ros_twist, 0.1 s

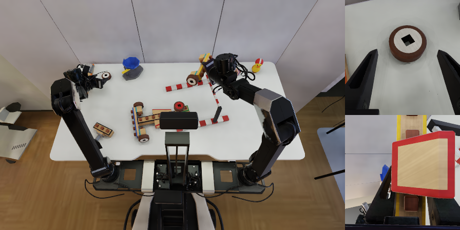R 423 -116 213, 82 36 -45, -28 -43 -86, 31. L 494 436 45, 84 -24 -49, -28 -96 0, 68. Camera -173 1 859, 47 3 -88, 3 -100 -2

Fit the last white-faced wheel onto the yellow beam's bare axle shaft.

right_twist: {linear: {x: 0.000, y: 0.000, z: 0.000}, angular: {x: 0.00, y: 0.00, z: 0.00}}
right_gripper: {position: 0.000}
left_twist: {linear: {x: 0.000, y: 0.000, z: 0.000}, angular: {x: 0.00, y: 0.00, z: 0.00}}
left_gripper: {position: 0.069}
